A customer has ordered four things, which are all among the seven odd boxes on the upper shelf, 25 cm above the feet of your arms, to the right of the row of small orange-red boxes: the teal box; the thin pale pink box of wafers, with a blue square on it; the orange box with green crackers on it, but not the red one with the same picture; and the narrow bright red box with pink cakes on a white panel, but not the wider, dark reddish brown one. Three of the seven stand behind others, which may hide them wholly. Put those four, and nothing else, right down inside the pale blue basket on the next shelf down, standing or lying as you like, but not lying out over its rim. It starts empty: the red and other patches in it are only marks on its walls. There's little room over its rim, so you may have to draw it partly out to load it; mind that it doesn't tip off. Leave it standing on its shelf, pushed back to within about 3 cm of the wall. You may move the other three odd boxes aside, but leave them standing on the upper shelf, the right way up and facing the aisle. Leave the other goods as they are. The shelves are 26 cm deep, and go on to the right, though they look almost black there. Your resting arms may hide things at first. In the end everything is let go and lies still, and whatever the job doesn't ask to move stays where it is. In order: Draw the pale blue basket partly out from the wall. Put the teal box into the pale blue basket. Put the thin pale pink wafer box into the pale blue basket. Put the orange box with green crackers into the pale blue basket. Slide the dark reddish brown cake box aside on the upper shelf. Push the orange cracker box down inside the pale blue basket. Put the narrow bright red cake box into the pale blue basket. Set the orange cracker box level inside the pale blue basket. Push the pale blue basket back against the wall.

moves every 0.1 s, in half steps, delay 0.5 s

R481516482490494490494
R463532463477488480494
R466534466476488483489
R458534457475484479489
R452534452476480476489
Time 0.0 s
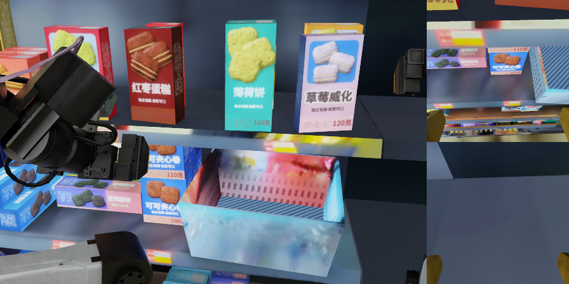C522 R593545409514551585599501484094 L461568390519553583598495481094

R437534446475472474489
R437534440475472471489
R445530444476472473489
R452526446478472472489
R458528454476478476489
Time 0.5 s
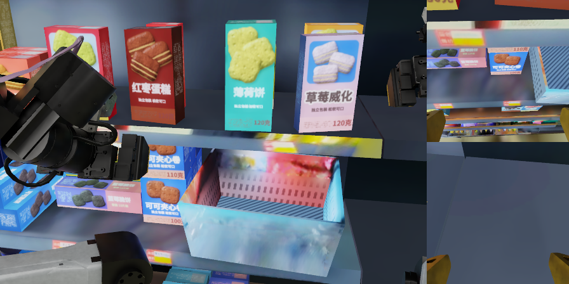C522 R586548405511558581599491493078 L461568390519553583598495481094

R458524459478480479489
R460522465480480478489
R464524470479480476489
R465524474479480476491
R465522474481478476495
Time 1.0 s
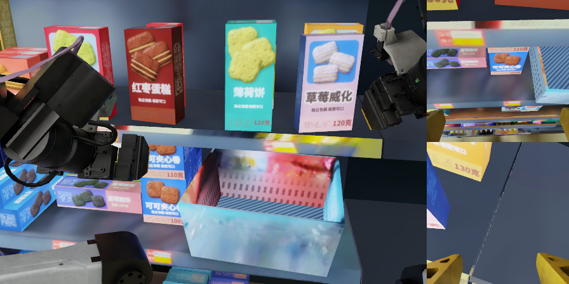C522 R570553396500567575595477520058 L461568390519553583598495481094

R466518476484480480500
R467516478488480481500
R466514483489482483500
R466516486491484482500
R464520490491484482500
